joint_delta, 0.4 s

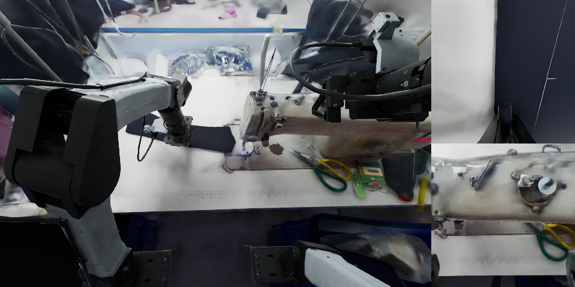R joints -12 76 97 -85 -6 -10, 269 -250 306, 45 1 -89, 0 -100 -1, 98. L joints -16 119 83 -55 7 -95, 358 82 17, -4 -12 -99, 98 -21 -2, 9. Camera 64 -1 561, 47 -3 -88, -3 -100 2

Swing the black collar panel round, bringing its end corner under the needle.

L447405394538483444494
